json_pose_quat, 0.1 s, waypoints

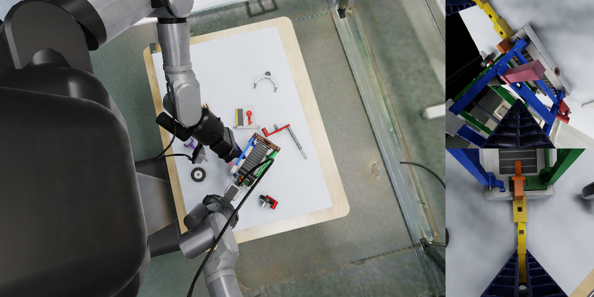R 217 -76 13, 28 25 -93, 67 -74 0, 12. L 305 54 101, 47 -50 -73, 4 83 -55, 0. Camera 211 -50 995, 4 16 -99, 97 -24 0
{"right": {"position": [0.217, -0.076, 0.013], "rotation": [0.068, -0.916, -0.352, -0.178], "gripper": 0.012}, "left": {"position": [0.305, 0.054, 0.101], "rotation": [0.238, -0.049, 0.928, -0.283], "gripper": 0.000}}

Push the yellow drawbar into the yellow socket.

{"right": {"position": [0.215, -0.077, 0.015], "rotation": [0.068, -0.915, -0.357, -0.176], "gripper": 0.000}, "left": {"position": [0.298, 0.060, 0.095], "rotation": [0.228, -0.051, 0.933, -0.274]}}
